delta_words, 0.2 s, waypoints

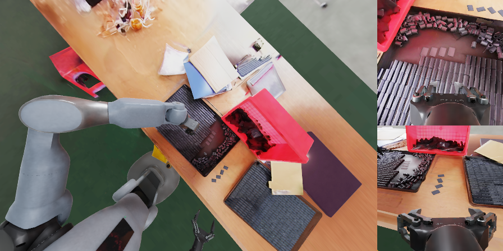R 123 724 -473, 44 59 67, 83 1 -56, 103. L 65 753 30, 38 89 -24, -55 1 -84, 39. Camera 829, 1 100 10, 100 -1 0

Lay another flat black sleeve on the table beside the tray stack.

L left 25 down 1 away 33 tipaway 1 tipleft 1 open 1
